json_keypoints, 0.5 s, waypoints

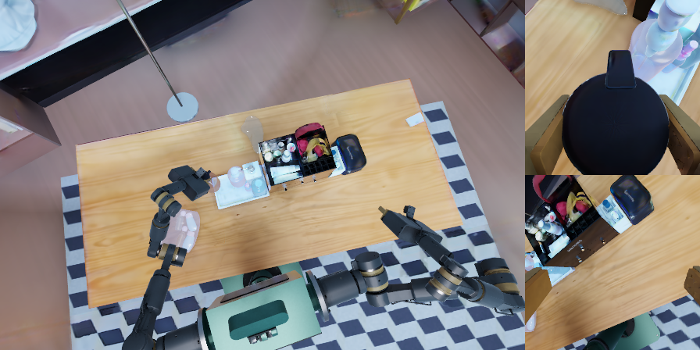R 182 -501 489, 58 -1 -82, -52 -77 -36, 72. L 558 74 244, 27 -50 -82, -88 -47 1, 43. Camera 227 -75 1475, 21 -7 -98, -31 -95 0
{"right": {"points": [112.9, -500.0, 586.6, 206.0, -465.3, 505.1, 158.2, -536.6, 472.0]}, "left": {"points": [525.7, 134.0, 342.8, 530.1, 58.8, 244.3, 585.1, 88.5, 243.9]}}

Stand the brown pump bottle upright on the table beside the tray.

{"left": {"points": [548.2, 307.8, 292.3, 553.6, 234.3, 194.3, 599.2, 256.0, 193.5]}}
